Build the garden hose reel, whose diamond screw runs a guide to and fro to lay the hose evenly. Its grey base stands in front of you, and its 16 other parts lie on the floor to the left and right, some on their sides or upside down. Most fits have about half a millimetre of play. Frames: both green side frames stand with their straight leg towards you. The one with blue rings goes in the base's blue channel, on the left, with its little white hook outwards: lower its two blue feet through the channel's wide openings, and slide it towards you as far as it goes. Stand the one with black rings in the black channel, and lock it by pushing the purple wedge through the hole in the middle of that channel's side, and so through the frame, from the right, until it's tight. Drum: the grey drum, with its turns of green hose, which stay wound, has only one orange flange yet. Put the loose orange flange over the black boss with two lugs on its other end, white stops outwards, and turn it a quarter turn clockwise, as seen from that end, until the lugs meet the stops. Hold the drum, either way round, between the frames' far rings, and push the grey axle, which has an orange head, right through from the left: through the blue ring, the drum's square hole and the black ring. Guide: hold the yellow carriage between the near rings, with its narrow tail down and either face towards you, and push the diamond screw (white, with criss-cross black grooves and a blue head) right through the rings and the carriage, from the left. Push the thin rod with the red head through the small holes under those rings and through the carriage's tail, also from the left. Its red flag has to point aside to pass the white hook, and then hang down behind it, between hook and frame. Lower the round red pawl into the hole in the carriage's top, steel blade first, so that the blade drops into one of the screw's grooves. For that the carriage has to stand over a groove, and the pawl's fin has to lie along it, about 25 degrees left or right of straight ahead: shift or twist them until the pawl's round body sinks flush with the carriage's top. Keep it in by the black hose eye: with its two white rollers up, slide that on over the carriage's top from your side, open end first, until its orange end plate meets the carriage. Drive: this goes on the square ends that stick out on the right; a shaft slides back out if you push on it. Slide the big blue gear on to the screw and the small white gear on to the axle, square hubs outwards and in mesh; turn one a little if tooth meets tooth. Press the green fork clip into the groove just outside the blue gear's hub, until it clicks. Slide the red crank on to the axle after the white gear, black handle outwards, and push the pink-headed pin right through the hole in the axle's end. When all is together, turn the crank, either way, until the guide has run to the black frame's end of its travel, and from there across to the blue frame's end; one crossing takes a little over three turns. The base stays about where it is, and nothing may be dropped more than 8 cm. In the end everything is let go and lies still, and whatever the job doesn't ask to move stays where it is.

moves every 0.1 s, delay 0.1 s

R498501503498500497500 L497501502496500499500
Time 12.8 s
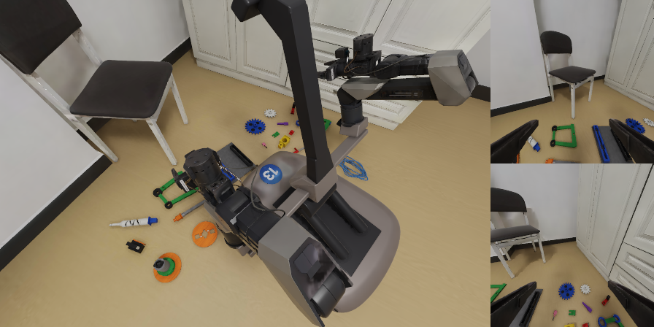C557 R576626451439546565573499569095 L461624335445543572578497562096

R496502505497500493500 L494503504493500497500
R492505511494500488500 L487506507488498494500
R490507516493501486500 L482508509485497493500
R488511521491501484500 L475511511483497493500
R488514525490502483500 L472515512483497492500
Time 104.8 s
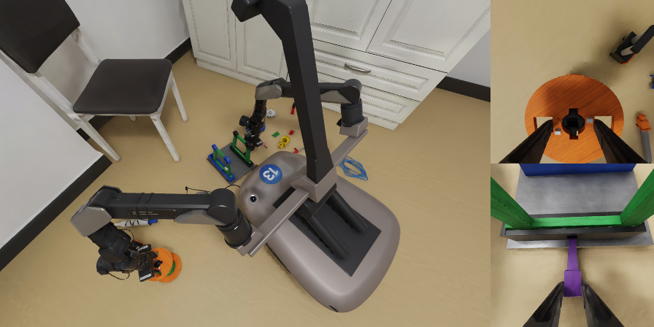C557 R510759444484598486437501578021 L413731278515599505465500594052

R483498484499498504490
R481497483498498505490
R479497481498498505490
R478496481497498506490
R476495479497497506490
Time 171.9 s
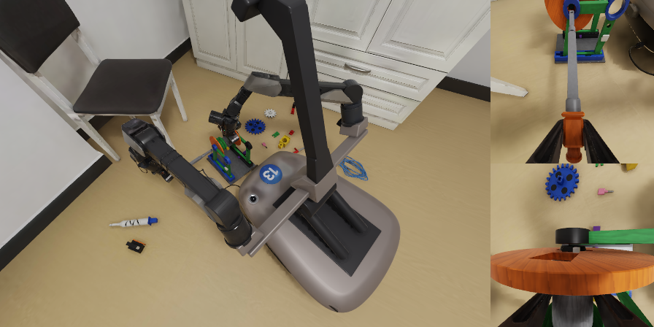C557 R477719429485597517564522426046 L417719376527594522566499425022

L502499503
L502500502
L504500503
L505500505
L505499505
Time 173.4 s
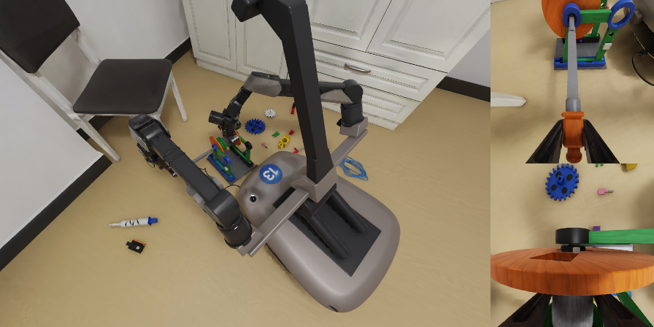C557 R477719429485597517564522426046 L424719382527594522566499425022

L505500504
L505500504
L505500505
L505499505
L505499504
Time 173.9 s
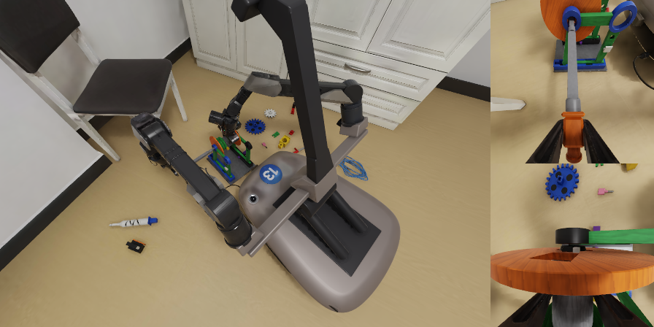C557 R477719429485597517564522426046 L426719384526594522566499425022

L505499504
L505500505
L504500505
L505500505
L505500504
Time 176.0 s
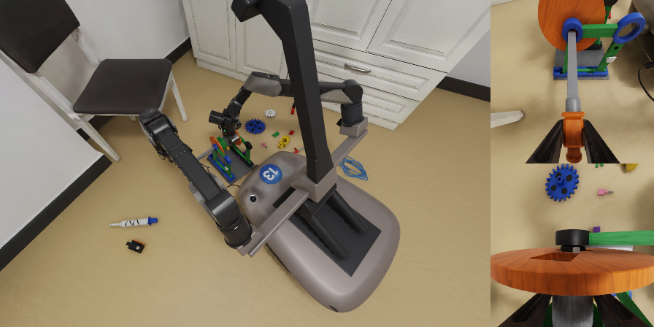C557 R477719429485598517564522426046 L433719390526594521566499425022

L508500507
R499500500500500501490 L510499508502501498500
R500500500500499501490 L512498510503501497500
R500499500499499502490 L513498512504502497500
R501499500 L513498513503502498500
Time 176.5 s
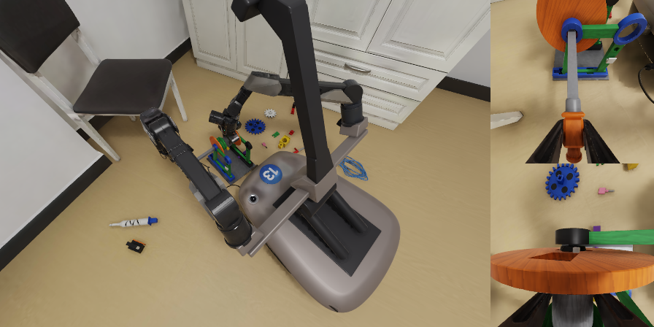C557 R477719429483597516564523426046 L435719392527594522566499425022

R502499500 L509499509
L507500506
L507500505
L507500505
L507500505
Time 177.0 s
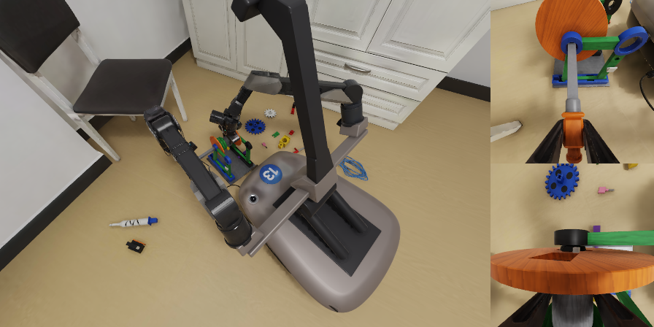C557 R477719429483597516564523426046 L439719395528593523566499424022

L508500506
L508500506
L508500506
L508500506
L508500506
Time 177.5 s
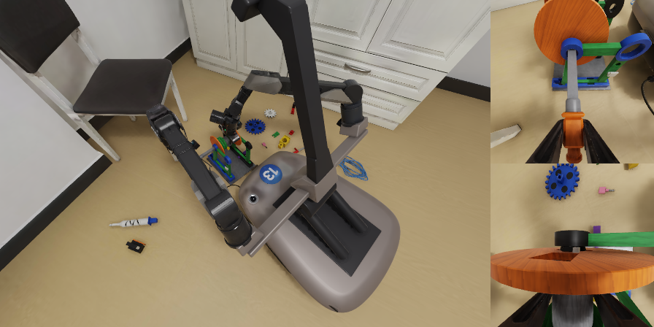C557 R477719429483597516564523426046 L441719397527594522566499425022

L508500506
L508500506
L508500506500500500500
L508500506
L508500506
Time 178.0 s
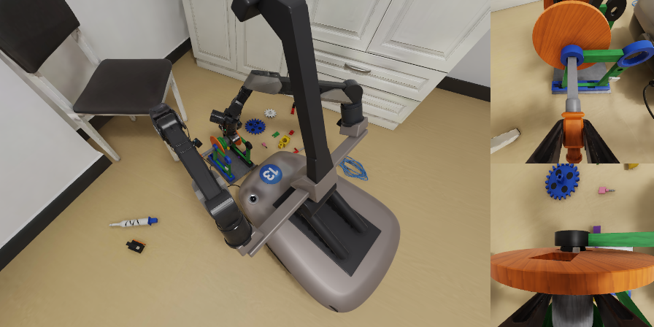C557 R477719430483597516564523427046 L444718399527594522566499425022

L508500506501500499500
R499499500500499501490 L509500506
R500499500499498502490 L511500507
R500499500499498502490 L512499509501501498500
L510500508
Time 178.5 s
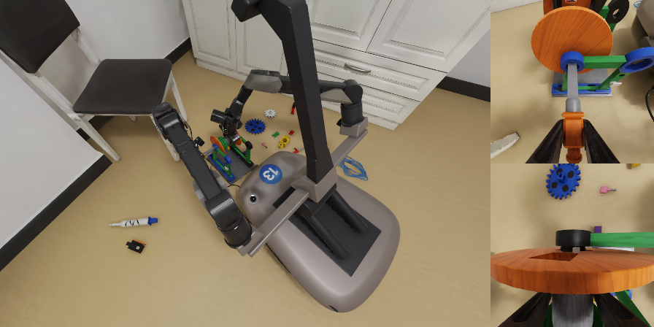C557 R478719430482597515565523427046 L446718401527594523566499425022

L509500507
R499499500501499499490 L511500507501501498500
L513499509502503497500
R499501499501500499490 L514499510503503497500
R500501499501501499490 L516498511503503497500
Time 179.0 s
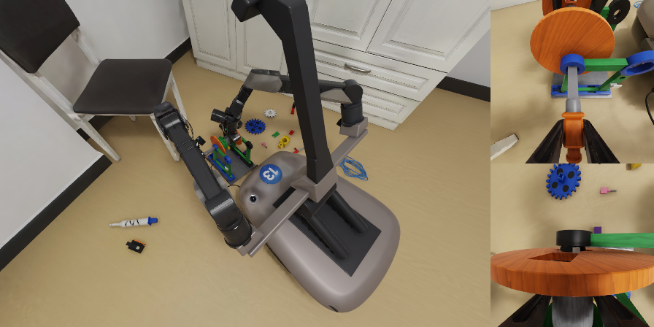C557 R478719430483597515565523427046 L447719402527594521567498425022

R500502498502502499490 L518497513504503496500
R501501497 L518496513503503497500
R502501497 L513498508502501498500
R502502498 L512499507
R502501498499500500490 L512499508
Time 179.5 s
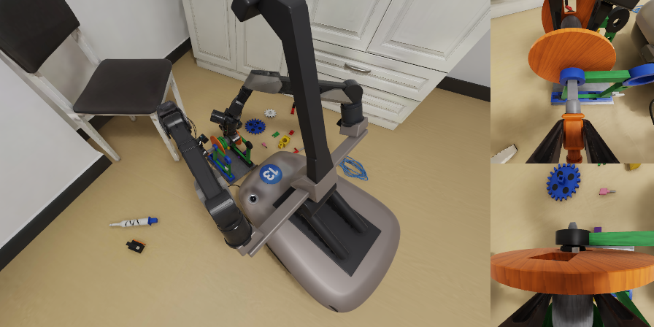C557 R477719430483597517564524427046 L451718406529593524566499425022

R502501498 L512499508501500498500
R503501499 L512499507
R503501499 L511499506
R503501499 L512499507
R502501499 L512499508
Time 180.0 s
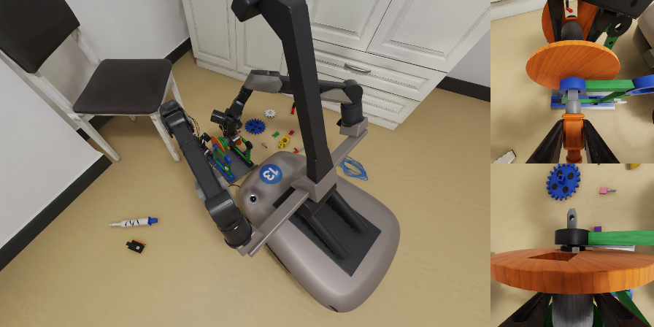C557 R477719430482597517564524427046 L454718408529593525566500425022

L512499508501502498500
L511499507501502498500
L509500506
L508500505
L507500505
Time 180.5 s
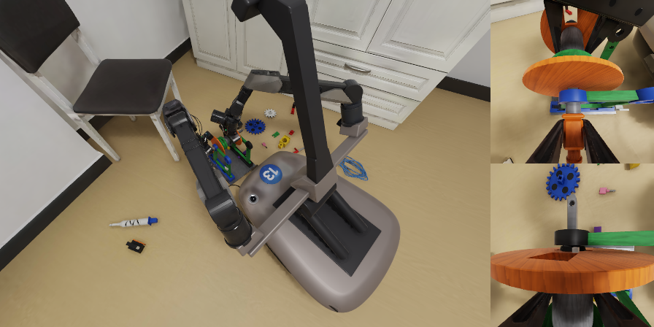C557 R478719430482597517564524427046 L456718410530592525566499424022

L508500506
L507499505
L507499505
L506499504
L506499504
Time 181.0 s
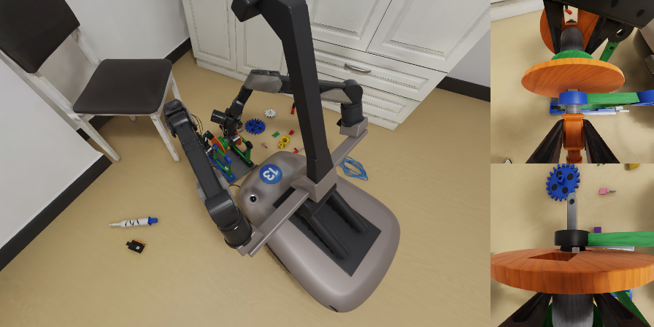C557 R478719430483597517564524427046 L457718411530592524566499424022

L506499504
L506499504
L506499504
L505499503
R500500500500500500519 L505499503
R500500500500500500519 L505499503
R500500500500500500517 L505499503
R501501502
R501501503 L498500497
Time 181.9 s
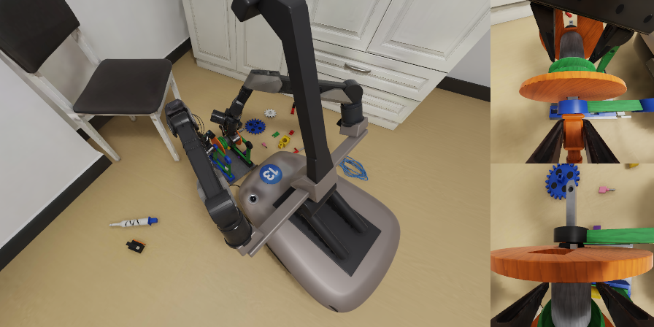C557 R477719429482597516564524427063 L458718412531592526565499424022

R501501503 L499500497
R501501502 L499500498
L498499499
L498499499
R502491496 L499500498
R504482492
R505466491
R504454490
R510450502498498499500
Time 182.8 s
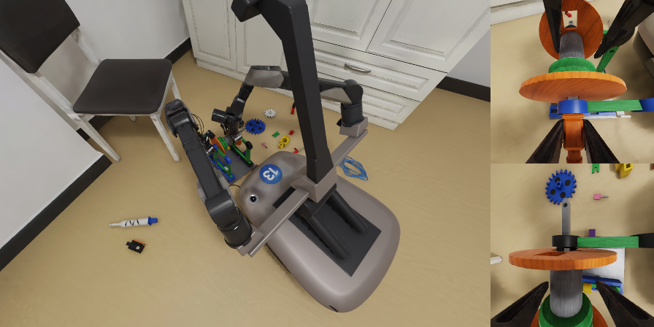C557 R481711427484597516564522427063 L458718412531592525565499424022

R517452513496497497500
R523466523494496496500
R526480529493496496500
R527490530494498495500
R529499529493498495500
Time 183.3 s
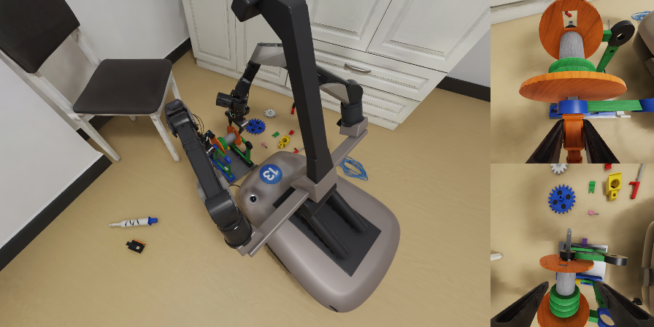C557 R491698433490599505571511431063 L458718412531592525565499424022

R530506526492497495500
R529508526493498495500
R527515523494499496500
R526521520494499497500
R527525518493499497500
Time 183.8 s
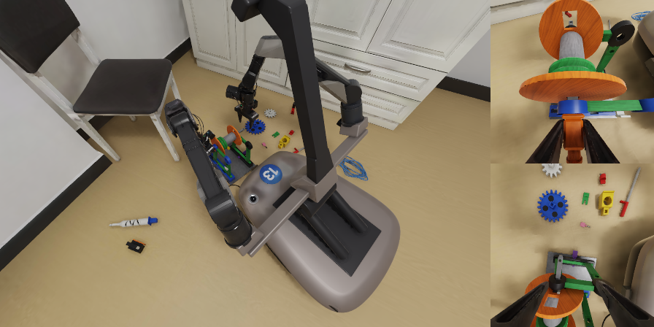C557 R503702442496599491576497435063 L458718412531592525565499424022

R527528517493500497500
R528531516494500498500
R527531514494500498500
R530530513494500498500
R530530513494500499500
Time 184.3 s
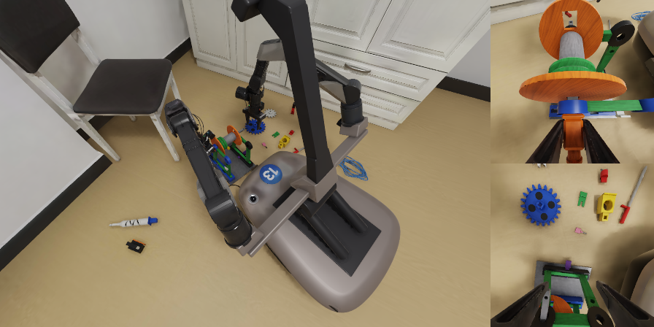C557 R513714449497598479578490438063 L458718412531592525565499424022

R530529512494501499500
R532528512494501499500
R533528511493501500500
R533526511494501500500
R535525511494502501500
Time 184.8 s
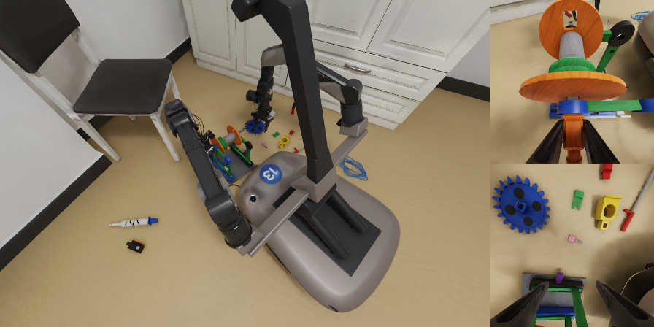C557 R526726454495595469579485440063 L458718412531592525565499424022

R536525510494502503500
R536523509494502502500
R538522508495503502500
R538521508495503504500
R538520507495503504500
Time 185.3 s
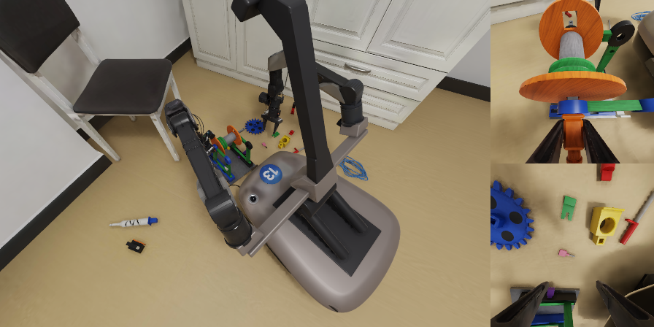C557 R539735458486591461580487441063 L458718412531592525565499424022

R540518506495504504500
R541517505496504506500
R541516504496504505500
R538513502497504504500
R531510501498504505500
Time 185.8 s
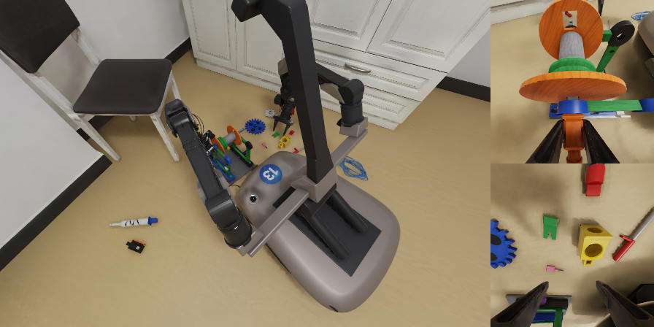C557 R555741461474586456579492439063 L458718412531592525565499424022

R526507500498503504500
R522506500499503503500
R517505500499503502500
R513504499499502501500
R510505499499501501500
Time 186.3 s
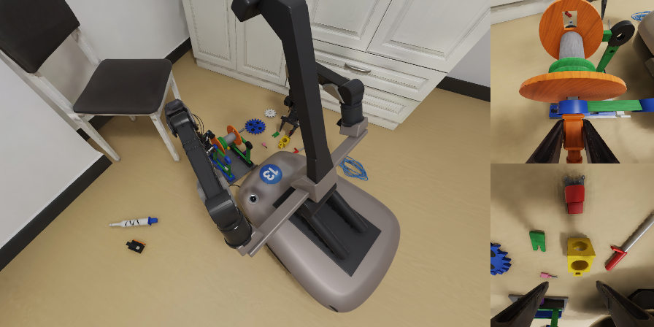C557 R563743462467583456577496436063 L458718412531592525565499424022

R507507499500501502500
R507508499
R507508500500501501500
R507507500
R505505500
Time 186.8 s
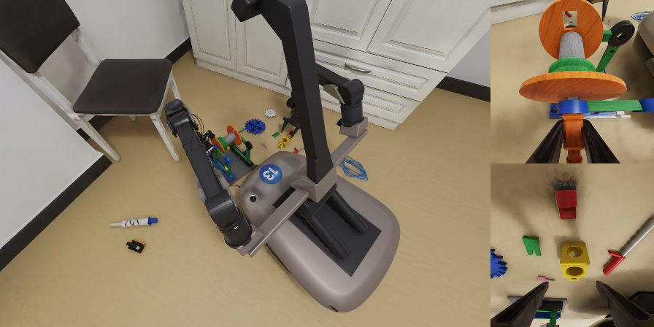C557 R565746462465583456576498435063 L458718412531592525565499424022

R503503499
hold
hold
hold
R498509496 L500500500500500500519
R495516493499500501500 L500500500500500500519
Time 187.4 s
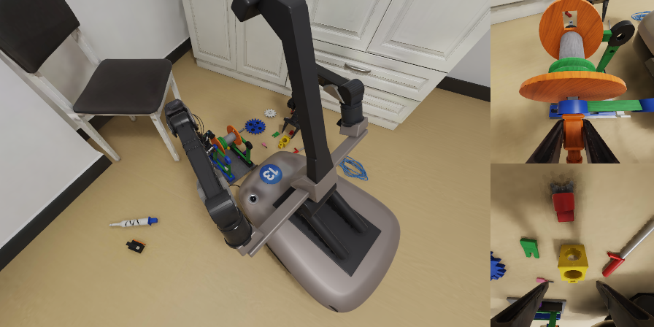C557 R566748462465583457576499435064 L458718413531591526565499424033

R495521490 L499501499499499501512
R496522488 L500503498
R496518489 L496495494
R497515491 L493487490
R498510493 L485476488498498500500
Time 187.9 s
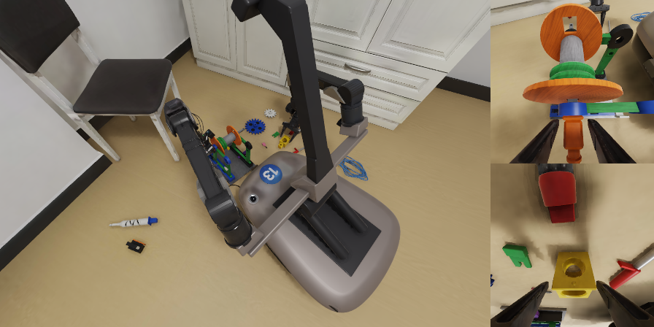C557 R564756460464582456576498435064 L458715410531592524565498424040

R498507495 L478469488498495501500
R499504496 L480474492499495502500
R498503497 L480492491498490502500
R499502497 L478507490496484502500
R499501498500499500460 L475518484495482502500
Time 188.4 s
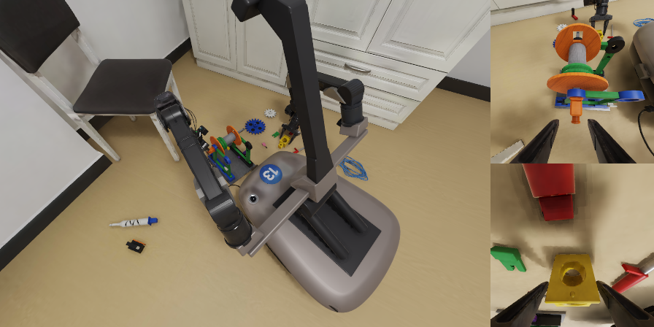C557 R564757459464582456576498435064 L450708407526593526575497433040

R499501498500499500460 L476520484495482502500
R499501498500500500460 L477521483495481501500
R499501498500500500460 L478521483495481501500
R499501498500499500460 L478521482495481502500
R499501499500499500460 L479521482495481502500
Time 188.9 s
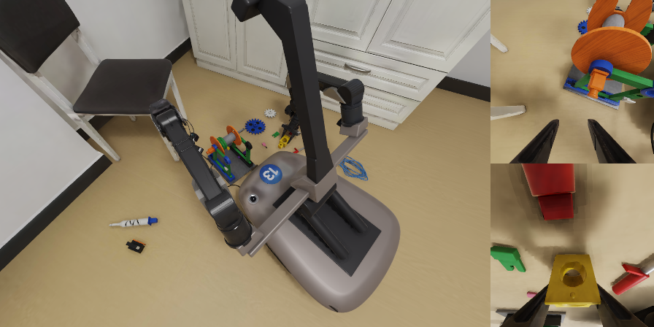C557 R564757459464582456576498435044 L439716401516595526592495461040

R501498500 L479520481496482502500
R503495502501501499490 L479520480496481502500
R502482502 L479520479496481501500
R501471502500501500490 L480519479497481501500
R498476506 L480519478497481502500
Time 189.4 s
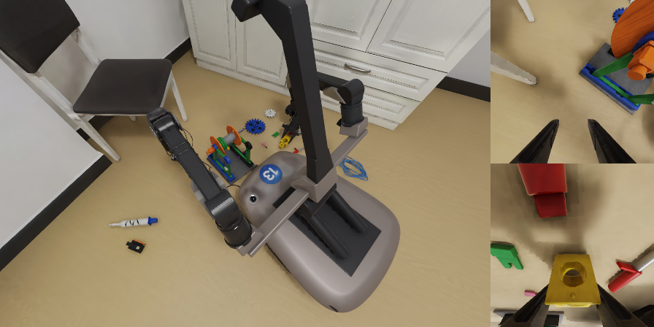C557 R565753456465582455576496435044 L429724394505597525600496493040

R496487509 L480518477497481502500
R498495506 L481518477497481502500
R499497504 L481517476497481502500
R500498503 L482517476498481502500
R500498504 L481516475498481502500
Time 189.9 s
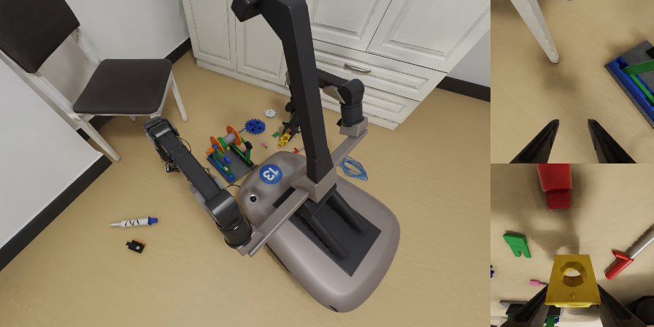C557 R564750458464582456576498435044 L419732384493597522596500528040

R500498503 L482515474499481502500
R500498503 L482515474499481502500
L483515473499481502500
L483514474499481503500
L483513473499481503500
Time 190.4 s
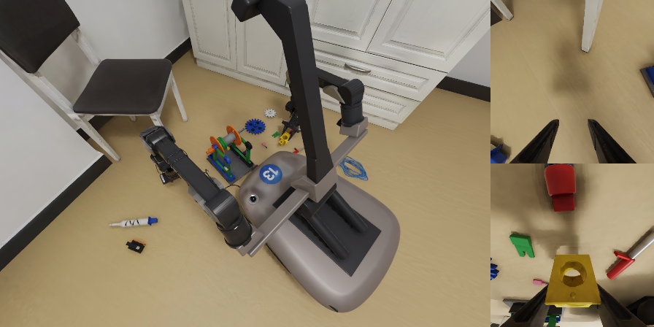C557 R563750459464582456576499435044 L411737375484597518583503555040

L484513472500481503500
L484512471500481503500
L485512470500481503500
L486511471500481503500
L486511470501481503500
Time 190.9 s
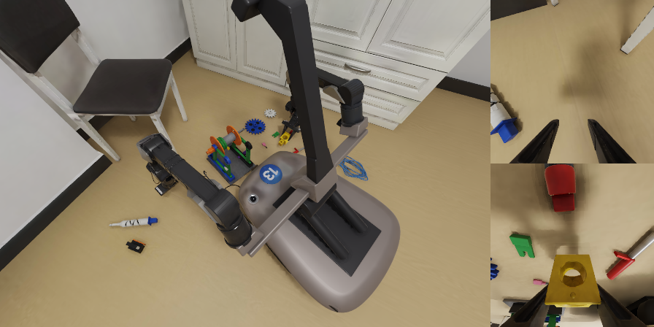C557 R563750459464582456576499435044 L403741364474596513561506579040

L487510470501481503500
L487509469501481504500
L488509469501481504500
L488508469502481504500
L488508468502482504500
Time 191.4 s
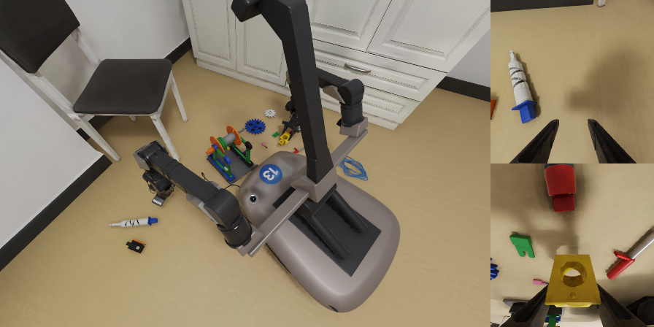C557 R563750459464582456576499435044 L397744352464593507532505595040

L489507468502482504500
L490506468502482504500
L492506470502484504500
L495504477501488503500
L497504481501490502500
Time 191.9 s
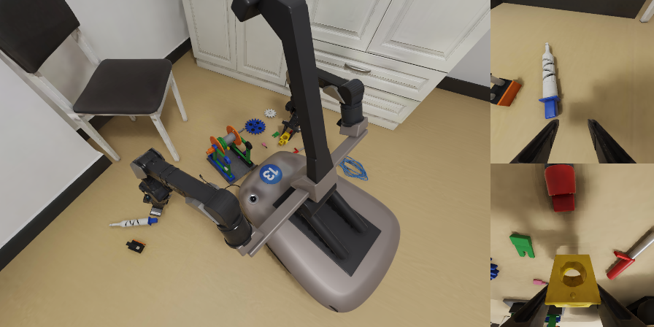C557 R563750459464582456576499435044 L392746340457590501505502600040

L496503484501491503500
L496502484501492503500
L498502485501493502500
L498502488500495501500
L498504491500496501500
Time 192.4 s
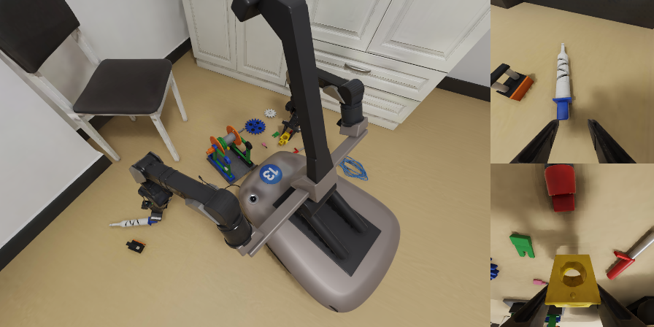C557 R563750459464582456576499435044 L391747335454589498494499600040

L497506493500497501500
L498508493500497501500
L497507493500497501500
L499505494
L499503495
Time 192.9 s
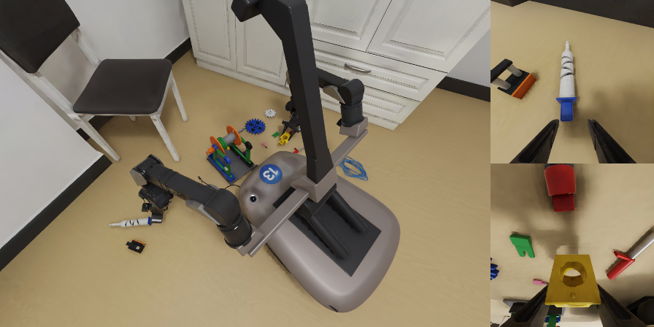C557 R563750459464582456576499435044 L390750334453588497491499600040

L499501496
L498500496
L498500497
L498500497
L499500497
L501501498
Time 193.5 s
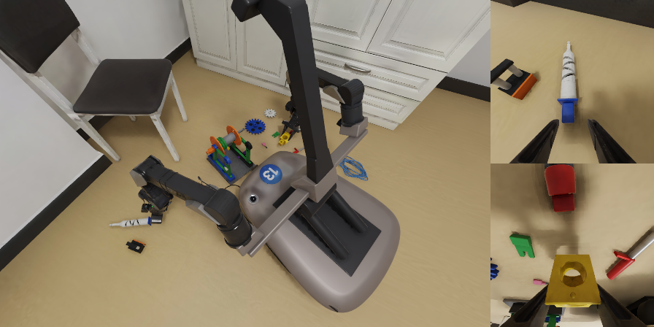C557 R563750459464582456576499435044 L390750333453588497490499600040

hold
hold
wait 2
L496507498
L492514496500500501500
L490519494499499501500
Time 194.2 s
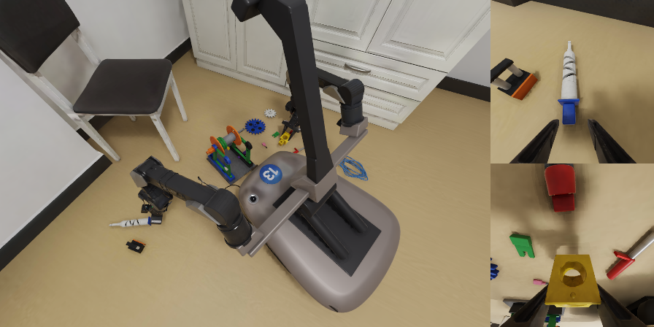C557 R563750459464582456576499435044 L388752333452587497490498599040

L492522492
L495519495
L498516496
L500511498
L500508499
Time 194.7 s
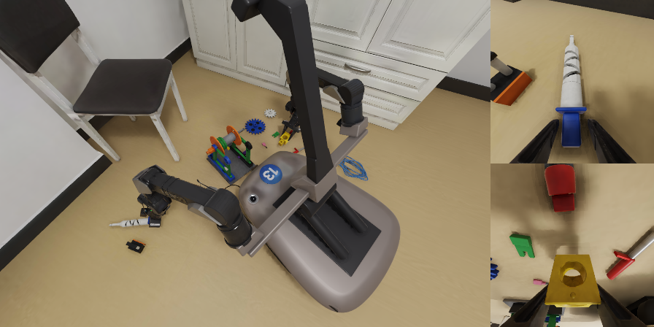C557 R563750459464582456576499435044 L385759331452587495489499599040

L499505499
L499503500
L500501500500500501460
L500501500500500501460
L500501500500501500474
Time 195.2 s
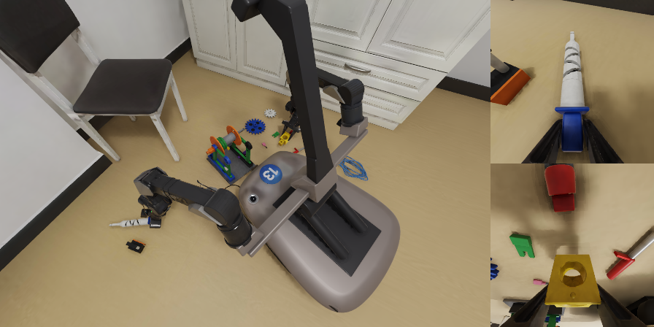C557 R563750459464582456576499435044 L385760331451587495489499599022

L500500501500501500479
L501500500500500500479
L501501500500500500479
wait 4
L501498499
L502495499
L500483500
L499472500
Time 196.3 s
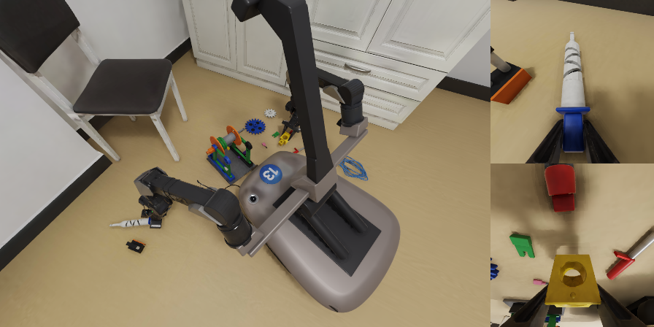C557 R563750459464582456576499435044 L387760330453588495489500599022

L493474503
L487481505501500503490
L490490505
L493494503
L494496501
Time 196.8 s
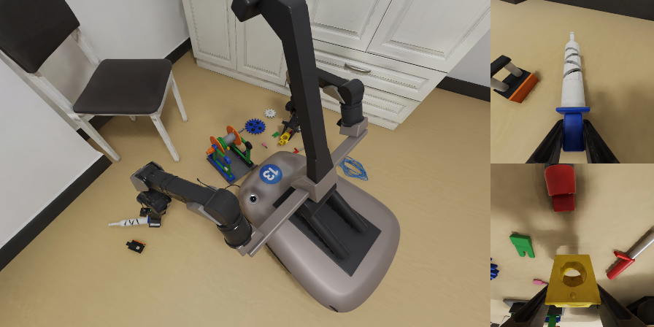C557 R563750459464582456576499435044 L387754330453588495489500599022

L495496501
L496496501
L496497501
L498498501
hold
hold
